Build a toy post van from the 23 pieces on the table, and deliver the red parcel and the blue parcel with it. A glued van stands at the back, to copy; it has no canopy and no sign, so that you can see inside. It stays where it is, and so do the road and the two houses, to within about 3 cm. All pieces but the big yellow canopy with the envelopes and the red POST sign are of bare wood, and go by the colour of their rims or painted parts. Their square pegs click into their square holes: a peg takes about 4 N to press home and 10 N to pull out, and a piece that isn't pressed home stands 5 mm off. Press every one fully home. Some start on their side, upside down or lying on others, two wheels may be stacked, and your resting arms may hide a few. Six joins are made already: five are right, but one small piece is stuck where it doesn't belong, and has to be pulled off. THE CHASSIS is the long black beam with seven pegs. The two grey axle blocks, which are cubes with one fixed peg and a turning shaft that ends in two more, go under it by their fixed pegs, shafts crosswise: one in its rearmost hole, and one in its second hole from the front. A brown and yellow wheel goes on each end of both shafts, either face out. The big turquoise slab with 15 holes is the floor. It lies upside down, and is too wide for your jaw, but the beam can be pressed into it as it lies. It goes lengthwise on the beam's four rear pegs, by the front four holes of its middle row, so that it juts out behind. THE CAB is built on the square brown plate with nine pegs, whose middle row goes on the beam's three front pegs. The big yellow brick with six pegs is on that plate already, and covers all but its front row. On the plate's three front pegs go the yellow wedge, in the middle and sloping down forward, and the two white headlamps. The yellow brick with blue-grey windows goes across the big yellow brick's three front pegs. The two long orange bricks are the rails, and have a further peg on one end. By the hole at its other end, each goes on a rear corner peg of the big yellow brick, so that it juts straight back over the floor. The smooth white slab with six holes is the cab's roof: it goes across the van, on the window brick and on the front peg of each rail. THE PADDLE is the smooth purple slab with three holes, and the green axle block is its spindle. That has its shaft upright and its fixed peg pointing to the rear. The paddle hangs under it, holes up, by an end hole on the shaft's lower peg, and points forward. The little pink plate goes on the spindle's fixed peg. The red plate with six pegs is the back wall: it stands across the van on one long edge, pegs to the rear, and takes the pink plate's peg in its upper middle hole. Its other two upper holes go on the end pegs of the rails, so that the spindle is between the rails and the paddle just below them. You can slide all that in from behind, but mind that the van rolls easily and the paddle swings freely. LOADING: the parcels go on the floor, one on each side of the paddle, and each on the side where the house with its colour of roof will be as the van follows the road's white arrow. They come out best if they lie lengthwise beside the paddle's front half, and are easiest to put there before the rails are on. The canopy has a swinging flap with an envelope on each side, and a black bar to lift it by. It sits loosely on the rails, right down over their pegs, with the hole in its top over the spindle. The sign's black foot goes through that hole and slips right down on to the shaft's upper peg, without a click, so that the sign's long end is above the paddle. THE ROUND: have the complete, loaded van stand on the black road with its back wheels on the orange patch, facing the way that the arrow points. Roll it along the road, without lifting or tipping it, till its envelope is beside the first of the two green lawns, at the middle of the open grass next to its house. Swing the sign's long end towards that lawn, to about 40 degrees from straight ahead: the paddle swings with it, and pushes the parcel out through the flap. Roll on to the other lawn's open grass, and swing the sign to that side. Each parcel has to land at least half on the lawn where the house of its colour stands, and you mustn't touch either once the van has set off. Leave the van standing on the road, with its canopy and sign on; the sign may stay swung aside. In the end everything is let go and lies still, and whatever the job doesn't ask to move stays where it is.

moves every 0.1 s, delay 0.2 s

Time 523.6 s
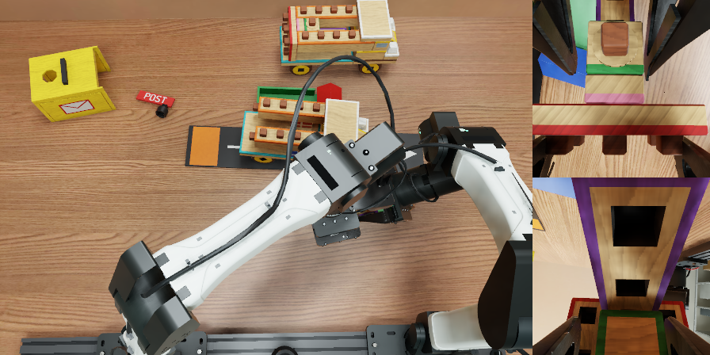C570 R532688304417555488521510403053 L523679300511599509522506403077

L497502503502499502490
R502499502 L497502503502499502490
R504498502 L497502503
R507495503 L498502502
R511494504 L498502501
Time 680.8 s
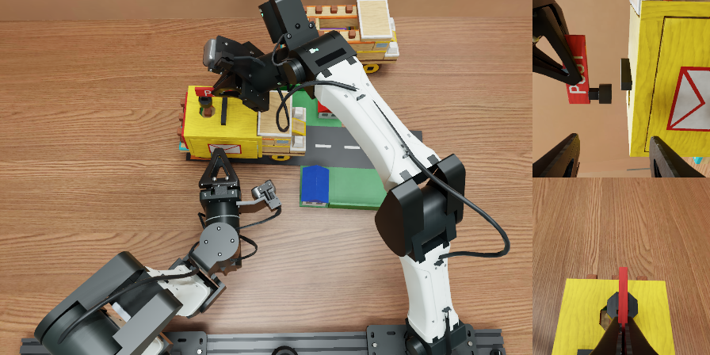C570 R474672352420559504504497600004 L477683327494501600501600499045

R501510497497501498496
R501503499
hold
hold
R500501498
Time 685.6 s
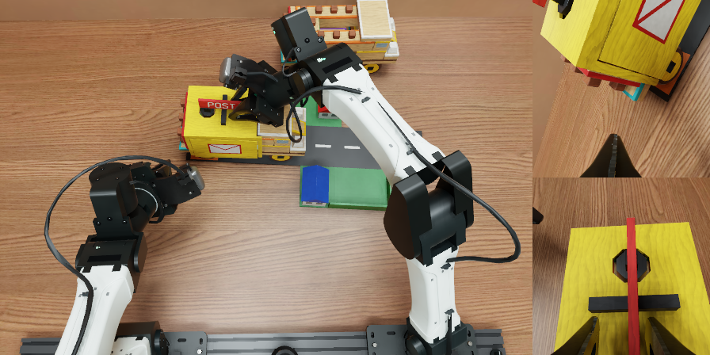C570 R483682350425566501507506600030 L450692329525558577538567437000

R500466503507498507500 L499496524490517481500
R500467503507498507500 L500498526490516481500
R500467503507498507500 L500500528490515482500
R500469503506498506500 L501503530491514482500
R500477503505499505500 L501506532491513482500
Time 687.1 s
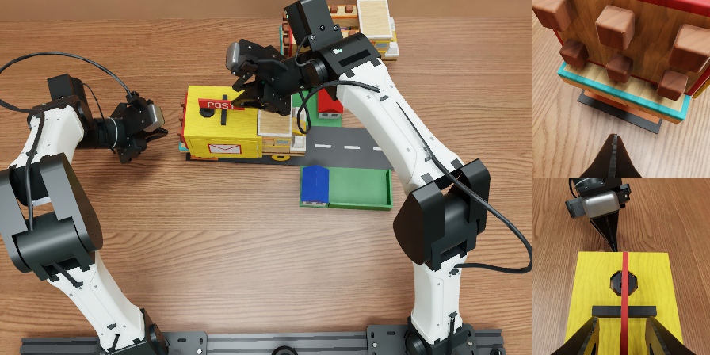C570 R483671350420560504504499600030 L447707350573562529533504406000

R499505501 L506505513499503493500
R499505501 L507503511500503494500
R500505501 L506501509502502495500
R500505501 L507499507502502495500
R500504501 L507499507502502496500
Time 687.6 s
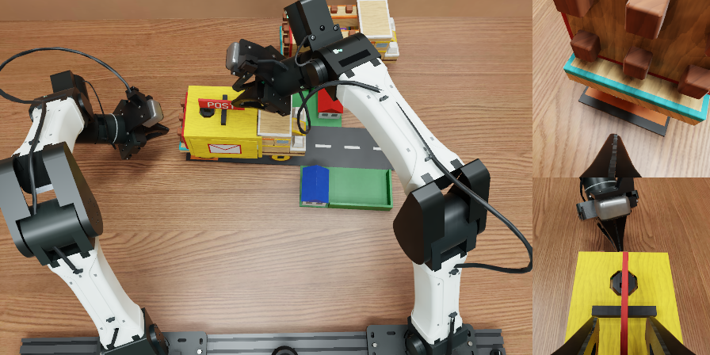C570 R483672350420560504504499600030 L447709352575561525532499405000

R500503501 L506499507502502496500
L506499507502502496500
L506500505501502496500
L504500502
L502499501
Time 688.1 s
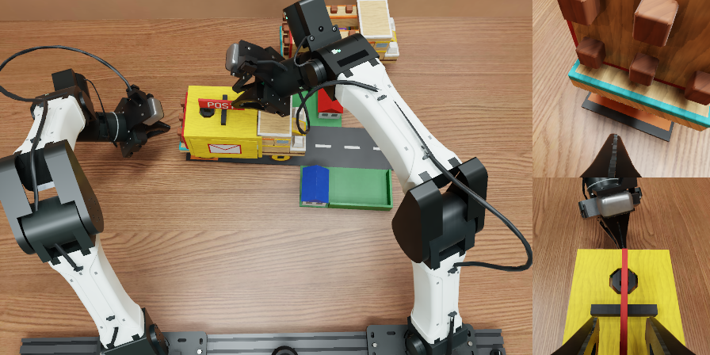C570 R483673350420560503504500600030 L448709353577558525531500405000

hold
hold
hold
hold
hold
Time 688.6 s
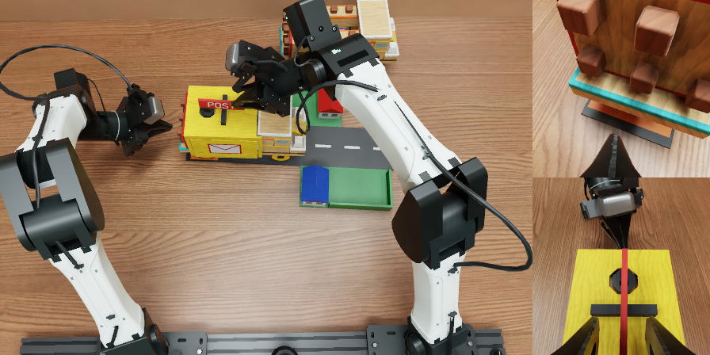C570 R483673351420560504504500600030 L448709353579557524530499405000

R506495500 L504502500
R512490501 L508502499500499501500
R517484501500504499500 L512502499
R519480501500507498500 L513502495
R527475498498511496500 L510499494497498501500
R535466497498515496500 L507497495
R531461498501514497500 L503494496
R535462497501515497500 L506493496
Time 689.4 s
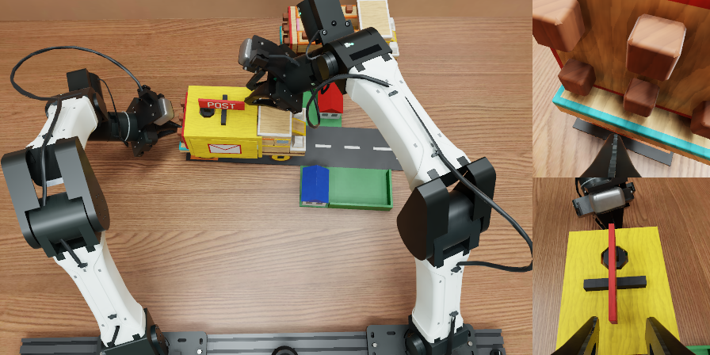C570 R492672353424565507514505599030 L453711354579557524529499404000

R538470495498516496500 L510493496
R536477496497516496500 L511492495
R540481496497517496500 L514492495
R542486495496517495500 L515492495
R541490493496516495500 L514492495
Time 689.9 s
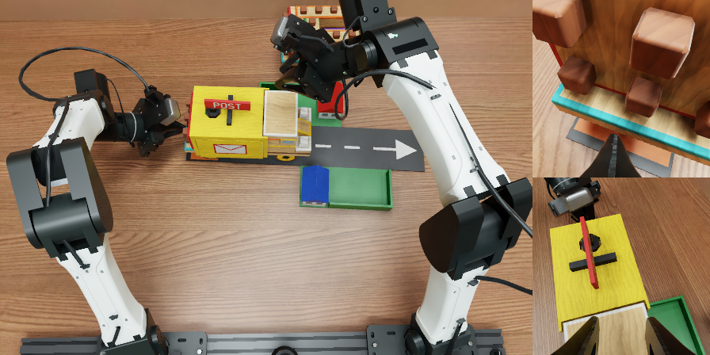C570 R506663355430568521533504594030 L457712354579557523529498404000

R543493494496516495500 L516491495
R544497493496516495500 L518491495500498501500
R543498493496516495500 L519491496
R543500493496516495500 L520491495
R543502493496516495500 L520491495
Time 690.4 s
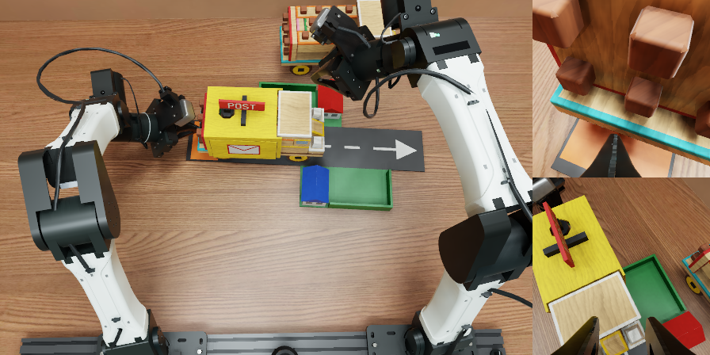C570 R523663357440574531551505586030 L464712353579557523529499404000

R544504493496516495500 L519490495
R544507493496517494500 L519491495
R543509493496517494500 L519491496
R542510494497516494500 L518491496
R542512495497516495500 L517491496499497501500
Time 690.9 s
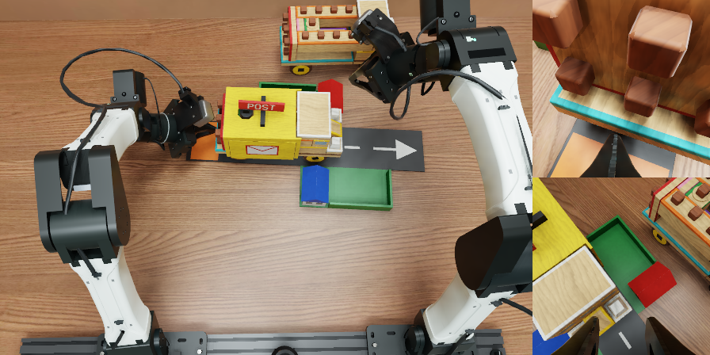C570 R540668358453580537568506573030 L473712353579557523528499404000

R541514495497516495500 L515491496500497501500
R538513494498516495500 L513491496500497501500
R526506492499512496500 L508491496500497501500
R521504492499510497500 L505491497500497501500
R518503493500509497500 L503491497501497501500
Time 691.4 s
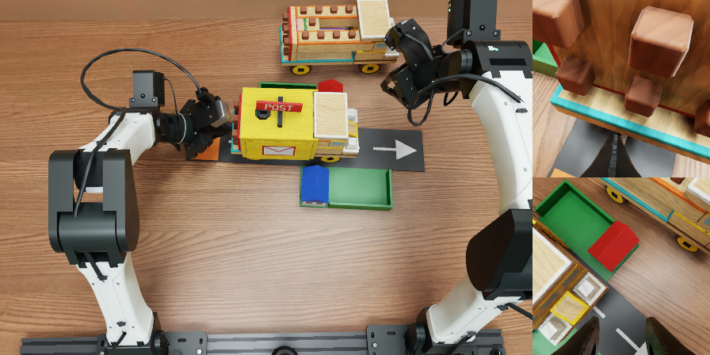C570 R556676359466584541581504559030 L480712352580556522528498404000

R519505492499509497500 L503491497501497502500
R517505491499508497500 L503491497501497502500
R514502492500507498500 L502492497502498502500
R511500492500506498500 L501492497502498502500
R510498492500506498500 L501492497502498502500
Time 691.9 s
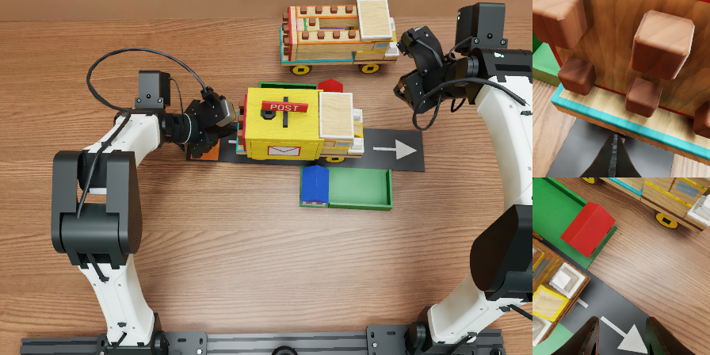C570 R562681359472586542585502552030 L482711352579557522529497404000

R509498492500505499500 L500492498502498502500
R509498492500505499500 L500492498502498502500
R506497492500504499500 L502492498502498502500
R503496492501503499500 L503491498502497502500
R501496492 L502492498502497502500
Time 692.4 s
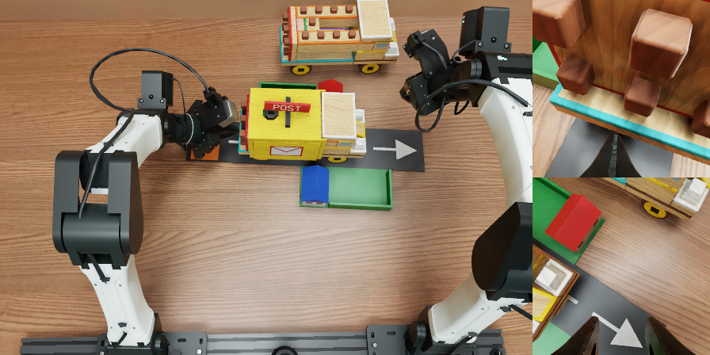C570 R565682359475587543588501548030 L483711352580557522528497404000

R501495491 L500492497501498501500
R501493492 L498492497502498501500
R500493492 L497492498502498501500
R500493494 L497492497502498501500
R500495496 L498493499502498501500
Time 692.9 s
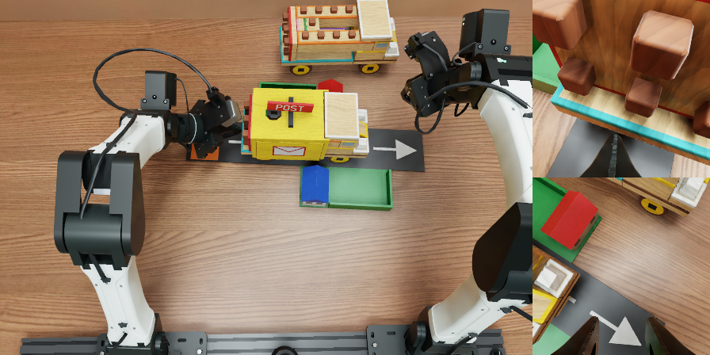C570 R566682358476587543588501547030 L484711352579557522529497404000

R500499498 L498496500
R499502499 L498500500
R499502499 L499502499
hold
hold
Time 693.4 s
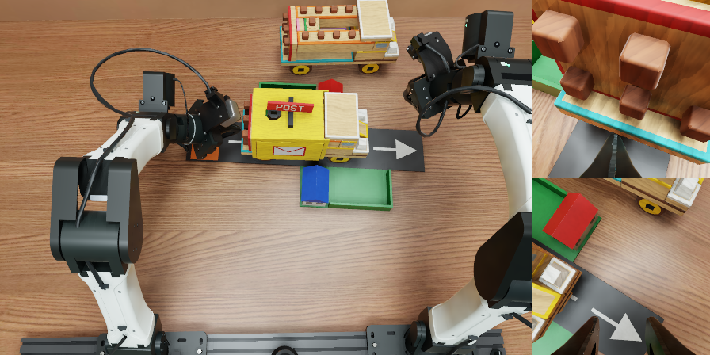C570 R566681357477587544589500546030 L484709352579557524530499405000

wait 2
L495496500
L491493499
L483487496
L476481495
L478463497503503501500
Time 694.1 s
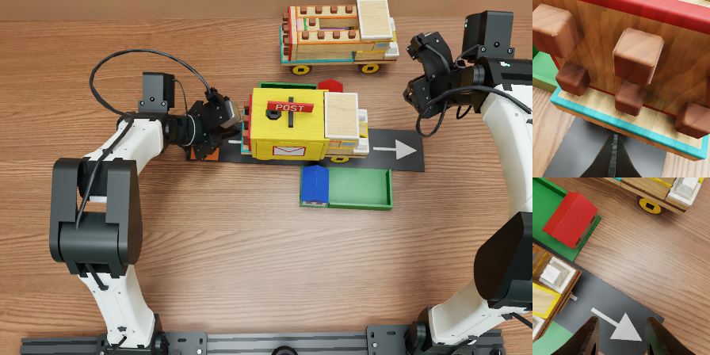C570 R566681357477587544589500546030 L482709350578558523531496405000

L486447501505505501500
L495433507509508502514
L498429509510509502509
L502432508509510503514
L506436508508510504507
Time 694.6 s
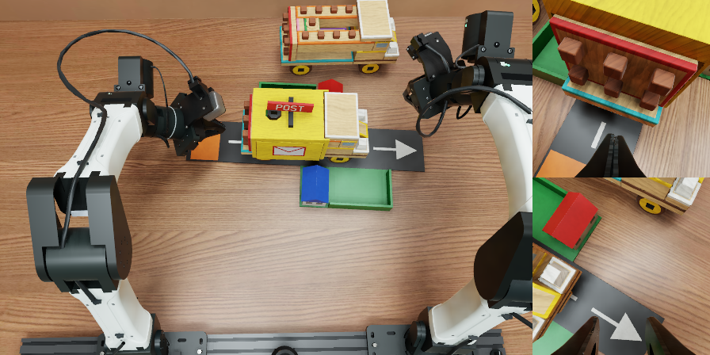C570 R566681357477587544589500546030 L477691347577561517527493404010

L516442510508512505513
L526449510506514507509
L537475511503515507513
L538500513501514508509
L533514511499512508505
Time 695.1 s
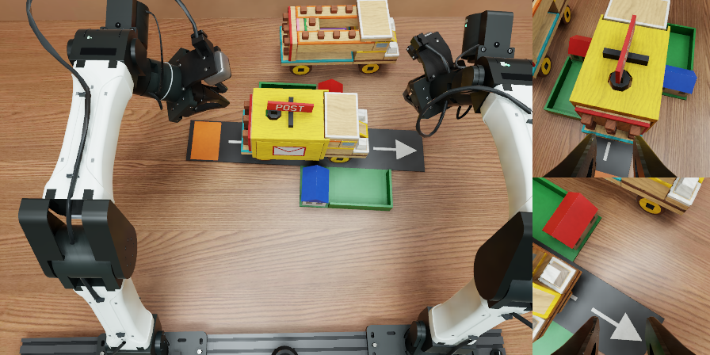C570 R566681357477587544589500546030 L484663348575565511513501401030

L520515509499508506500
L513516508500506504500
L511518507499504503500
L512521505498505503500
L513522504498505503500
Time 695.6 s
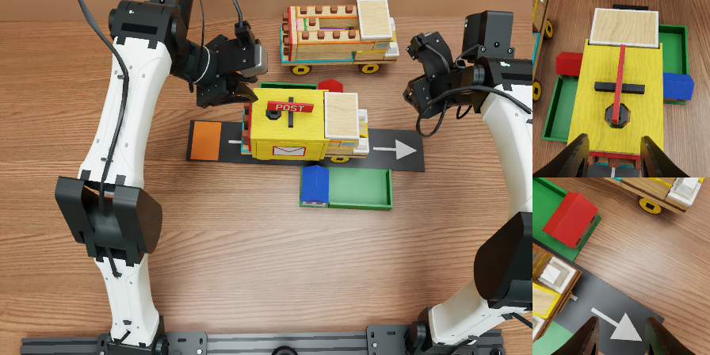C570 R566681357477587544589500546030 L493666349572570503503502400034

L511520505498504503500
L509518505498504502500
L509517506499504502500
L508517506499504502500
L509517505499504502500
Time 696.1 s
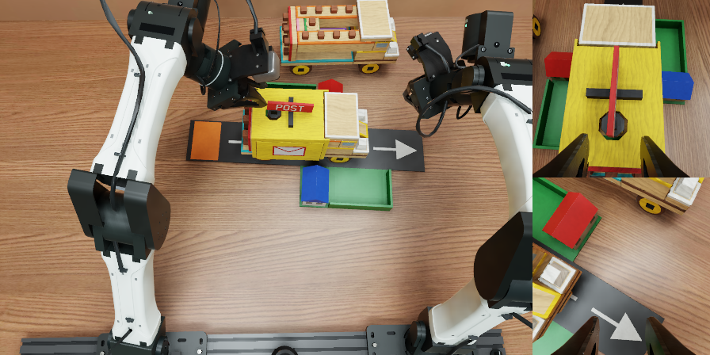C570 R566681357477587544589500546030 L497670349569572499498500400034

L507515505499503501500
L505513505
L504512505
L503512505
L503512505
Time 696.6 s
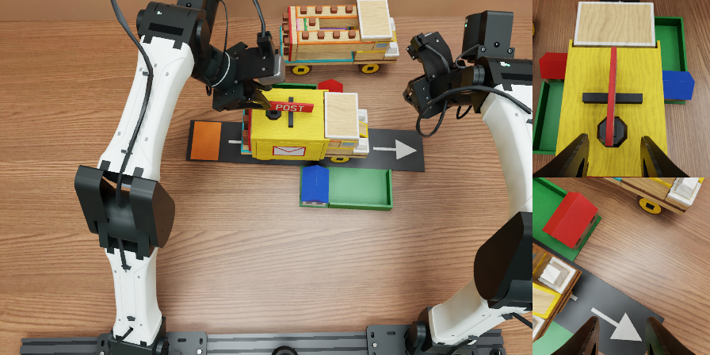C570 R566681357477587544589500546030 L499671349569573498497500400034

L503512505
L503510505
L502505503
hold
L501497501
hold
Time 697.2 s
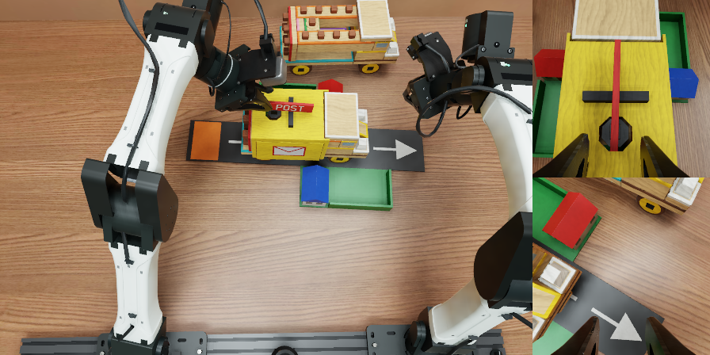C570 R566681357477587544589500546030 L499674350568573496495499400034

hold
hold
hold
L504506497499500499500
L506510496499501497500
L506512494497501497500
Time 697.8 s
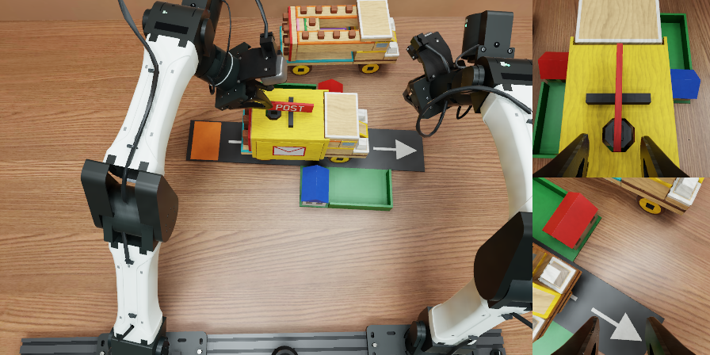C570 R566681357477587544589500546030 L500674351569573497495501400034

L507507492497500497500
L508503494499500497500
L508502492498500497500
L507499492498499498500
L507498493498499498500
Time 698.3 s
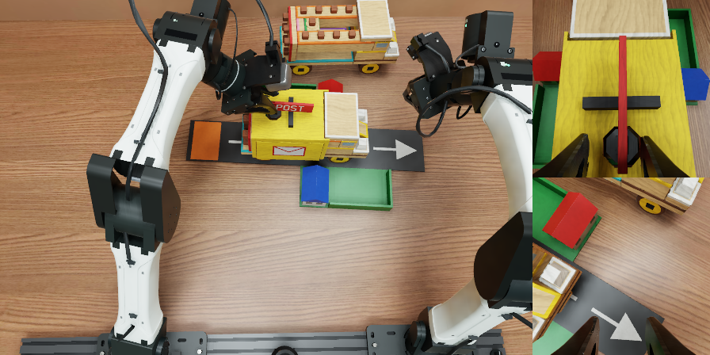C570 R566681357477587544589500546030 L502680351569572495493500400034

L507498493498499498500
L505496493
L502495493498499498500
L500494494
L500493495
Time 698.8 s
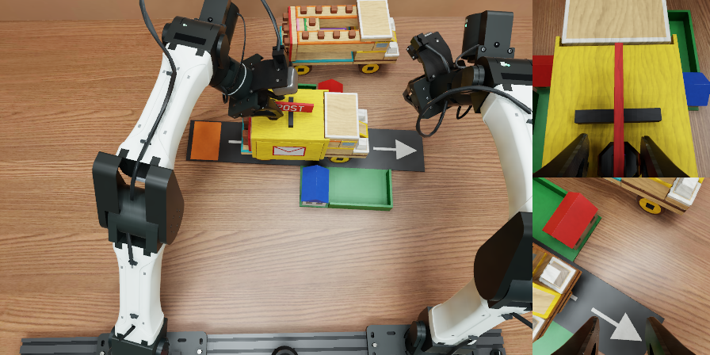C570 R566681357477587544589500546030 L505682350569572495493499400034

L500494495
L500493495
L500493495
L500492497
L500492498
L500494500
L499497500
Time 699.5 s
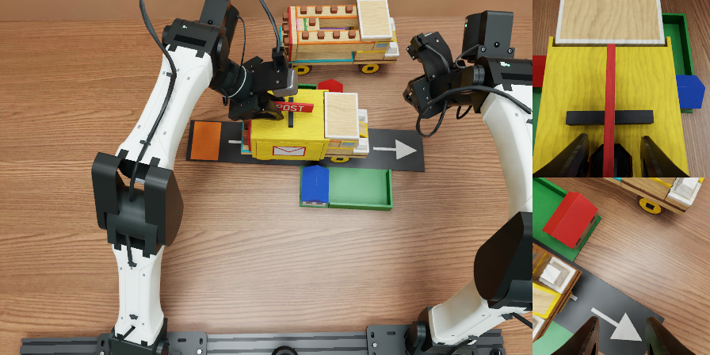C570 R566681357477587544589500546030 L505681349570571494494498400034

hold
hold
hold
L499501501501499500465
L499501501501499500465
L499500500500500500488
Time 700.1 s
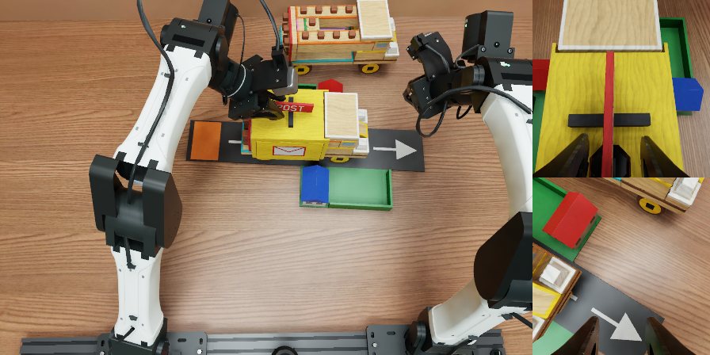C570 R566681357477587544589500546030 L505680349571571495494499400012

L499500498
hold
hold
hold
hold
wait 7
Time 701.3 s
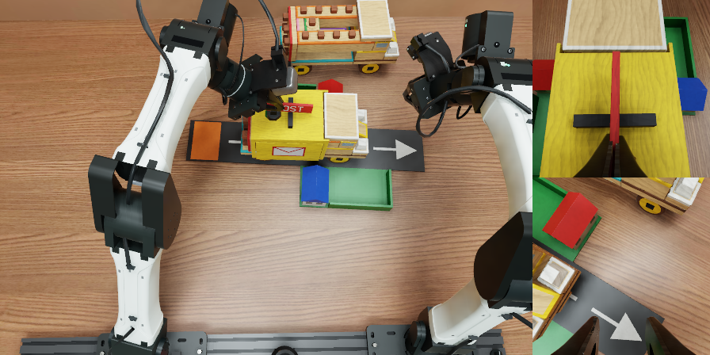C570 R566681357477587544589500546030 L505680349571570495494500400004

L500503501500499500496
L500506501500497500496
L500506501500494500496
L500506499498490500496
L499505500498486501496
L499506501497482502496
L499506501497479502496
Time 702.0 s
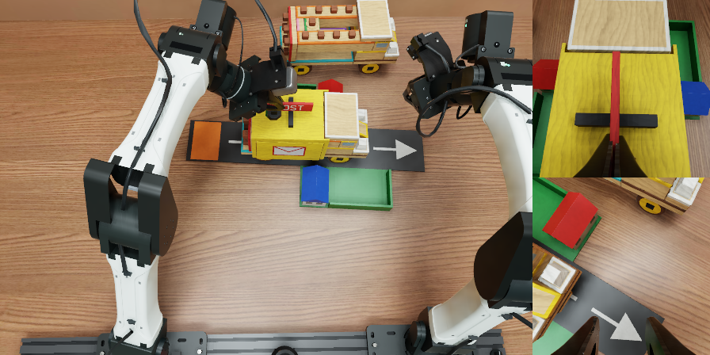C570 R566681357477587544589500546030 L505680350572569502501501400004

L499506502496477502496
L499506502496475502496
L498506503496473502496
L498506503496473502496
L497506503496473502496
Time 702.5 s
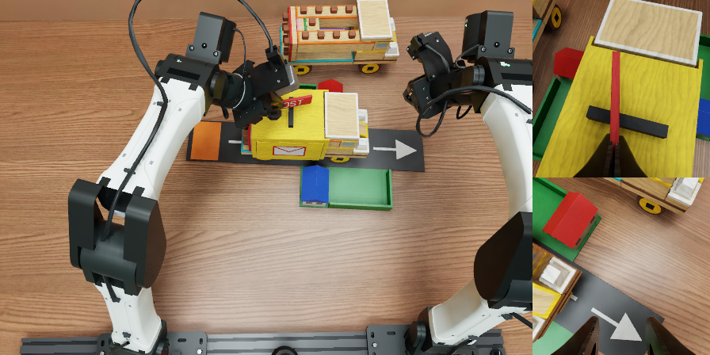C570 R566681357477587544589500546030 L505680351570569520527501404004

L497506503496474501496
L496506503496475501496
L496507503497478501496
L496507503497480501496
L496507502498485501496
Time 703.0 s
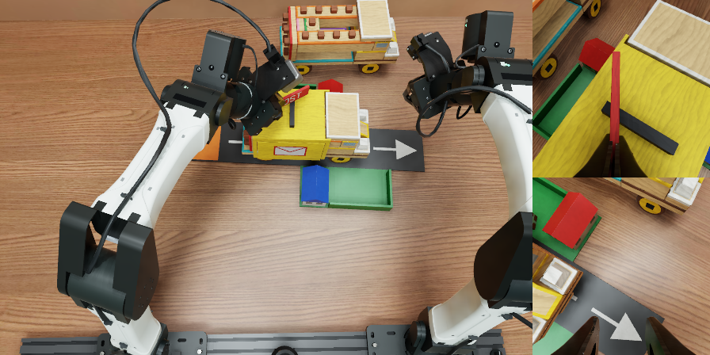C570 R566681357477587544589500546030 L505680352561570537553499415004

L497507501499488501496
L497507501499492501496
L497507500500494502496
L498507500500496502496
L498507500500497502496
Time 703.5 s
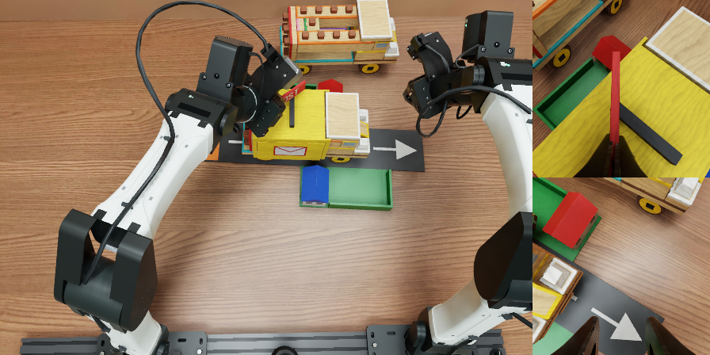C570 R566681357477587544589500546030 L505680352557570543562497422004

L498507500500497502496
L498506500
L498505500
L498505500
L499505500
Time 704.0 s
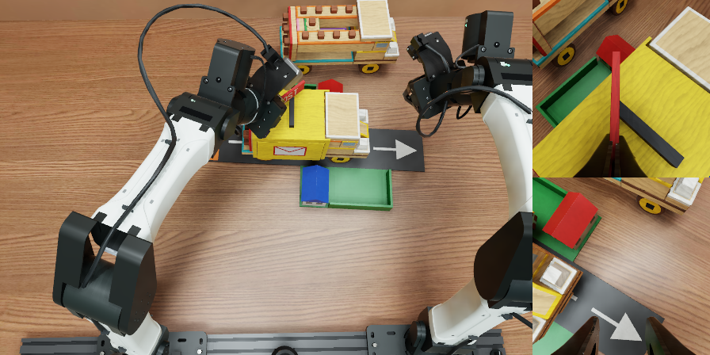C570 R566681357477587544589500546030 L504680352555570546564499423004

L499505500
L500504500
L500504499
L500504500
L500504499
L500504499
L500504499
L500503500
L500503500
L500503500
L500503500
L500503500
L500503500
L500503500
L500503500
L500502500
L500502500
L500504500499502500496
L500505499500504500496
L501505499500509500496
L501505498499514500496
L503504497499521500496
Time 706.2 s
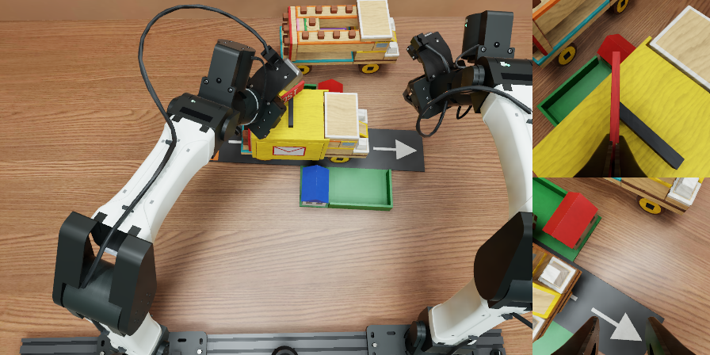C570 R566681357477587544589500546030 L505681352555570545563501422004

L504503497499526499496
L504503497500525499496
L503503497501522498496
L503503497501519498496
L503503498500518498496
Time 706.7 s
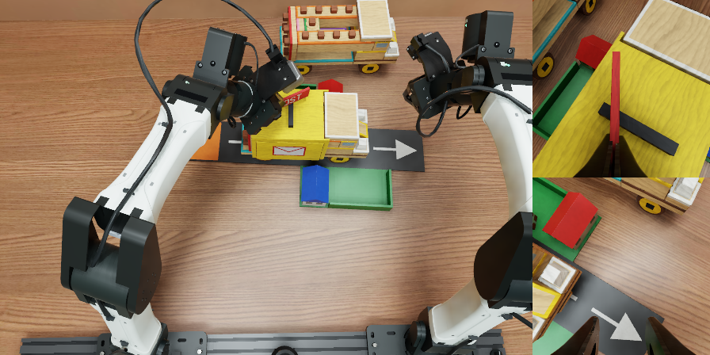C570 R566681357477587544589500546030 L505681351564571529541501409004

L503503497500521499496
L503503497500524499496
L502503497501524498496
L502503497501523497496
L502503498501518497496
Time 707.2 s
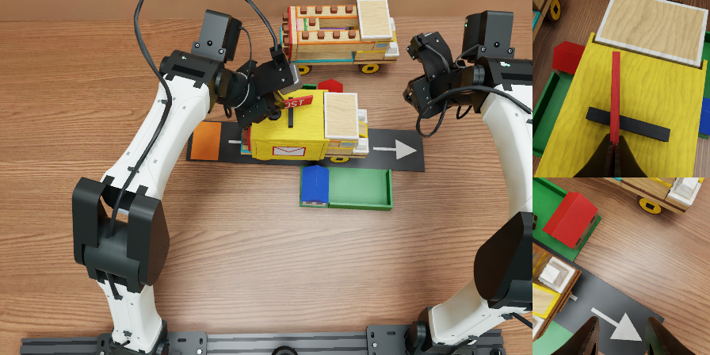C570 R566681357477587544589500546030 L505681350569572511517500401004

L501503499501513498496
L500504500501508498496
L500504501501504499496
L500504501
L500504502
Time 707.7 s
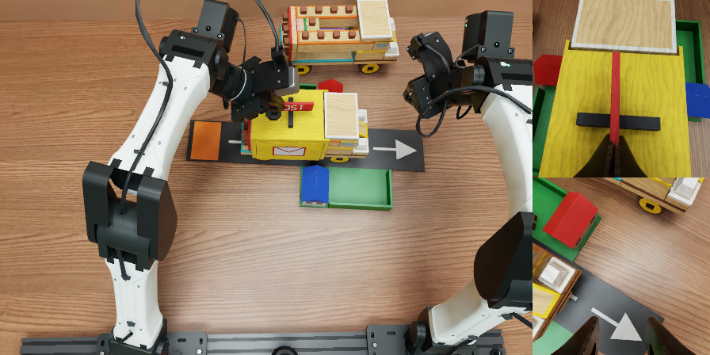C570 R566681357477587544589500546030 L505681350571571502501501400004

L500504501
L500504502
L500504502
L500504502
L500504502
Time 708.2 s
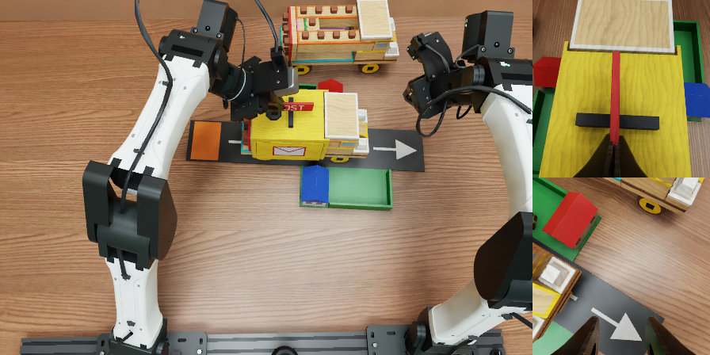C570 R566681357477587544589500546030 L505681350571570501500501400004

L500504502
L500504502
L500504502
L500504501
L499504502499500500540
L499504501499500500540
L500501503500500500526
L501488502503500498500
L500489503503500499500
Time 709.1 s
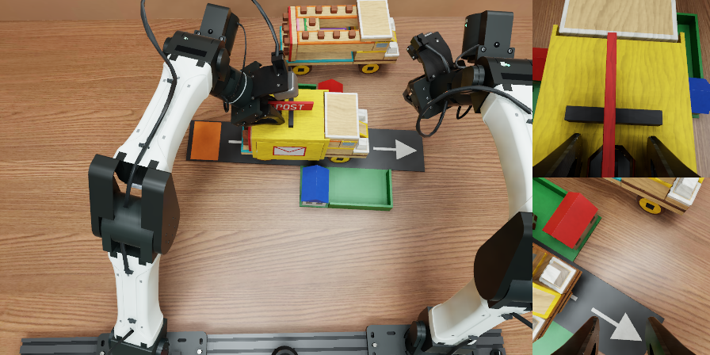C570 R566681357477587544589500546030 L505685349571571498500497400043

L500489503503500499500
L500489503503500499500
L498487504503500499500
L497485504503500499500
L492482503503500499500
L488480501
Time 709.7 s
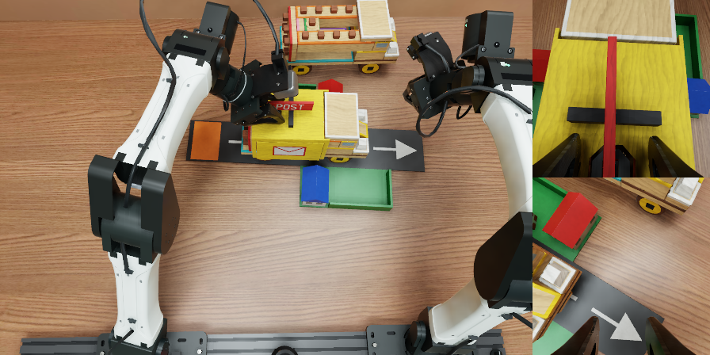C570 R566681357477587544589500546030 L505683349570571498500498400044

L481475502503500498500
L478471503504500498500
L474475504505497496500
L472481504505495494500
L468493500504492492500
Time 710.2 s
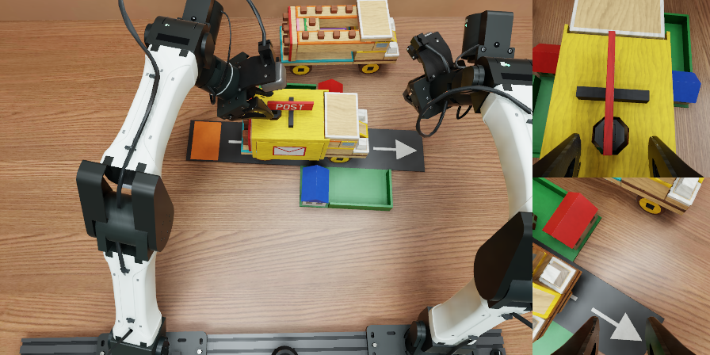C570 R566681357477587544589500546030 L498677350570572499501497400044

L466499499504491491500
L469503495502491491500
L476513495501492491478
L482521496501493490478
L486524494500493491489
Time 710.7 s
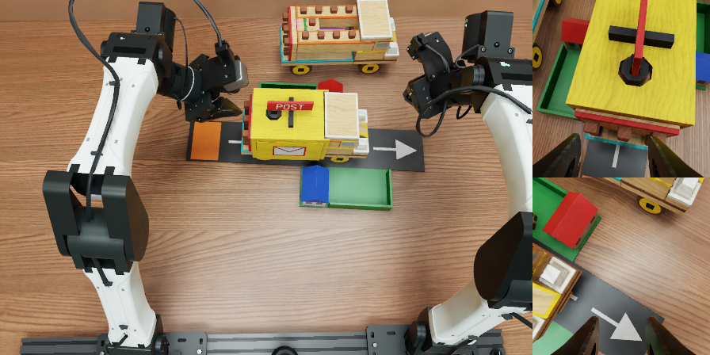C570 R566681357477587544589500546030 L483682352573568512515501401034

L491527493499493491477
L496527494499493491477
L500525493498494492494
L502515492497495493500
L504512493497496493500
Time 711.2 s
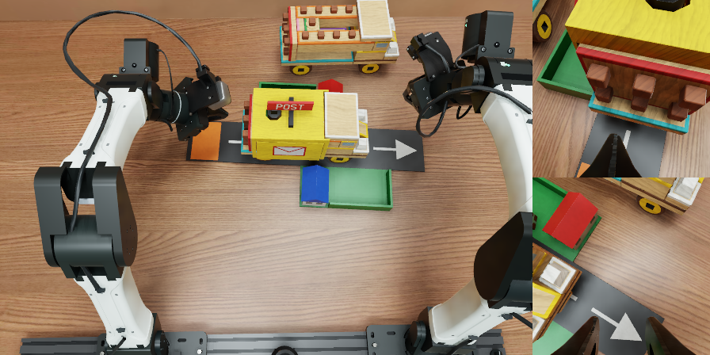C570 R566681357477587544589500546030 L478698353575563520523503403000

L504511495498496494500
L505512494498497494500
L506512493497497494500
L506511493497498495500
L505510493496498495500
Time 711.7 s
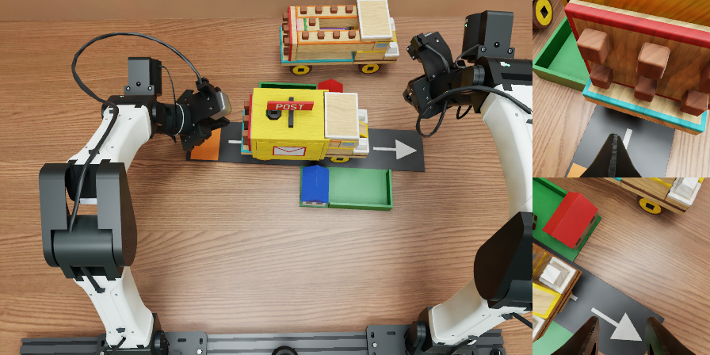C570 R566681357477587544589500546030 L478704353576560525528503404000

L505510493496499495500
L505511493496499495500
L505513493496499496500
L506515492496499496500
L506513491495500496500
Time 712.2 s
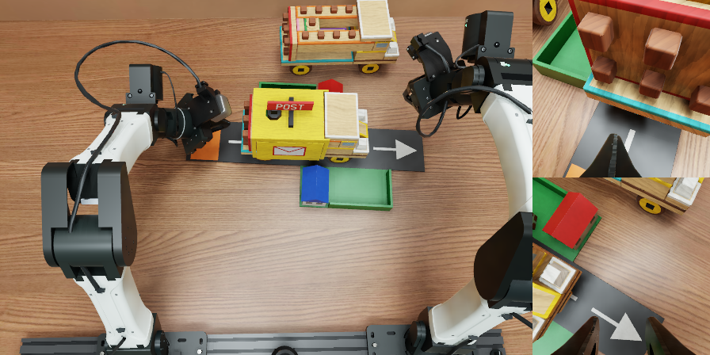C570 R566681357477587544589500546030 L478706353576559527531504405000

L506511491495501496500
L505508492495501496500
L506507492496501497500
L506506492496501497500
L505506492496501497500
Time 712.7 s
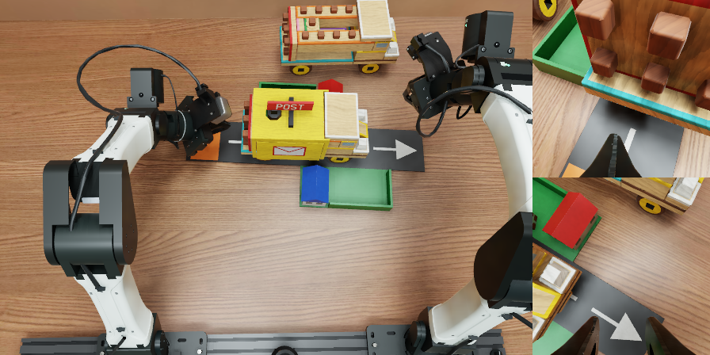C570 R566681357477587544589500546030 L478708353576559527532503405000

L505506493497501497500
L504504495498501498500
L503502497
hold
hold
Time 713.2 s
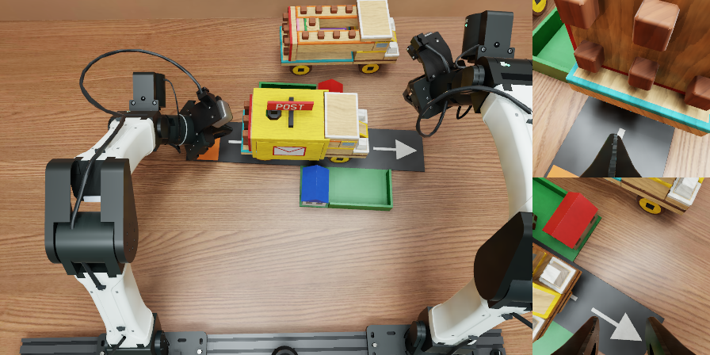C570 R566681357477587544589500546030 L480709351578558525531499405000

hold
hold
R500495498500496500500 L504499502
R499490497500493500500 L508498502
R496481496501486500500 L511499502
R495473498503481500500 L510499501
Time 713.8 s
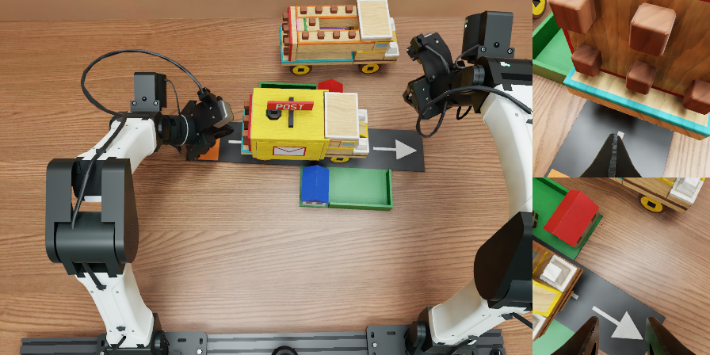C570 R565681356476588542588502548030 L481709351578557525531499405000

R492475499503477500500 L507500501
R489481499503474499500 L505501501
R487488499502473499500 L507501501
R485491499502472500500 L511501501
R484493500503472500500 L517501500
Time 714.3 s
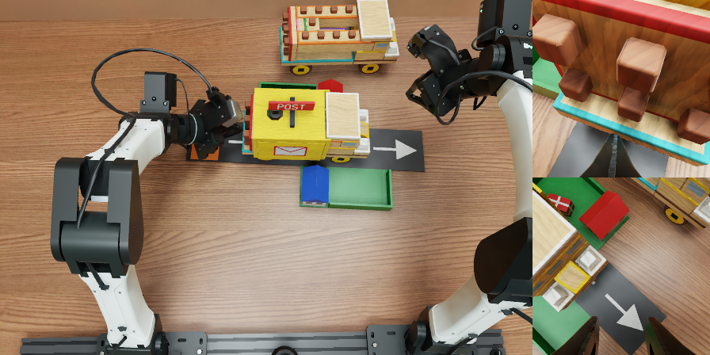C570 R563671352466588534573502568030 L485709352579556524530499405000

R482496500503472500500 L520501500
R481500499503472500500 L524501500
R479503499503472501500 L526500500
R476507499502472501500 L528500500499498502500
R475509499502471501500 L529501500499497502500
